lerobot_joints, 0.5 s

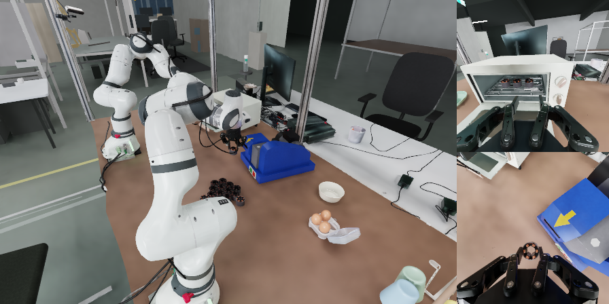R joints 83 33 -39 -105 36 143 -18, 467 1 150, 17 22 -96, 69 -72 -4, 44. L joints 41 34 -56 -144 152 106 -146, 607 436 136, 94 21 -26, 21 -98 -1, 52. Camera -126 -927 853, 43 71 -55, 86 -52 0
{"right_j1.pos": 83.4, "right_j2.pos": 32.8, "right_j3.pos": -39.3, "right_j4.pos": -105.2, "right_j5.pos": 35.5, "right_j6.pos": 143.4, "right_j7.pos": -17.8, "right_grip.pos": 50, "left_j1.pos": 41.1, "left_j2.pos": 34.1, "left_j3.pos": -56.3, "left_j4.pos": -144.3, "left_j5.pos": 152.3, "left_j6.pos": 106.4, "left_j7.pos": -146.0, "left_grip.pos": 59}

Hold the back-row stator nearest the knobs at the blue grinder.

{"right_j1.pos": 91.1, "right_j2.pos": 40.9, "right_j3.pos": -48.1, "right_j4.pos": -100.1, "right_j5.pos": 31.8, "right_j6.pos": 140.6, "right_j7.pos": 14.1, "right_grip.pos": 4, "left_j1.pos": 39.0, "left_j2.pos": 42.4, "left_j3.pos": -48.7, "left_j4.pos": -130.4, "left_j5.pos": 159.2, "left_j6.pos": 115.6, "left_j7.pos": -142.6, "left_grip.pos": 60}
